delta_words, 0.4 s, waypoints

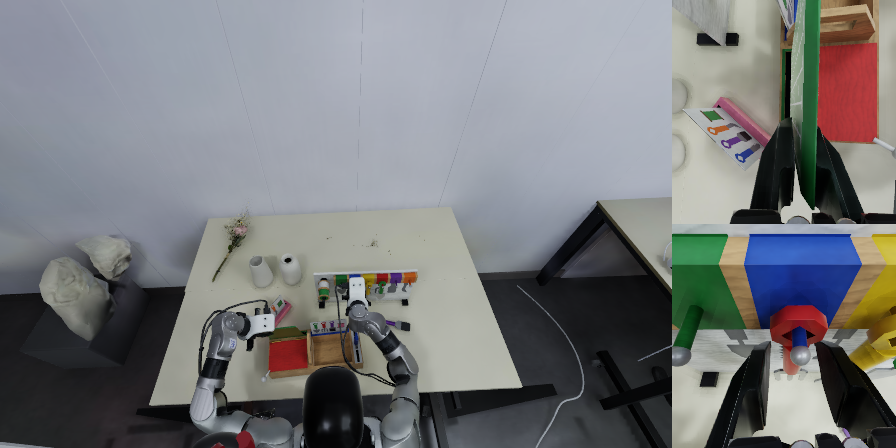R 36 930 498, -2 51 86, 100 0 2, 30. L -230 913 345, 51 84 20, 9 17 -98, 5. Camera 1076, -2 76 65, 100 3 0

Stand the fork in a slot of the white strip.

R right 0 tipaway 0 open 1 L right 4 up 7 away 3 tipaway 1 tipright 2 close 5
